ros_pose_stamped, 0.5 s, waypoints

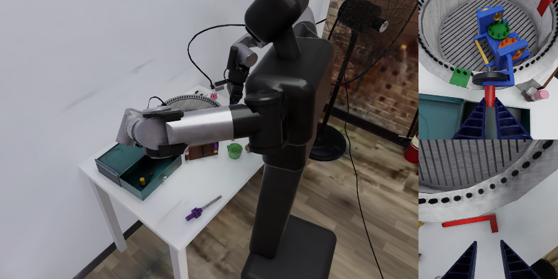R 287 -283 90, 15 13 -98, 59 -81 -2, 32. L 429 74 128, -2 -70 -71, -100 4 -1, 14. Camera -151 858 1044, 31 -65 -70, -90 -44 1
right_pose: {position: {x: 0.2873, y: -0.2833, z: 0.0900}, orientation: {x: -0.946, y: -0.309, z: -0.092, w: 0.040}}
right_gripper: {position: 0.0324}
left_pose: {position: {x: 0.4286, y: 0.0739, z: 0.1277}, orientation: {x: 0.641, y: -0.666, z: 0.266, w: 0.272}}
left_gripper: {position: 0.0136}

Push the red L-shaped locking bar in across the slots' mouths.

right_pose: {position: {x: 0.2767, y: -0.3028, z: 0.0568}, orientation: {x: -0.919, y: -0.373, z: -0.123, w: 0.019}}
right_gripper: {position: 0.0313}
left_pose: {position: {x: 0.4287, y: 0.0739, z: 0.1277}, orientation: {x: 0.641, y: -0.666, z: 0.267, w: 0.273}}
left_gripper: {position: 0.0000}
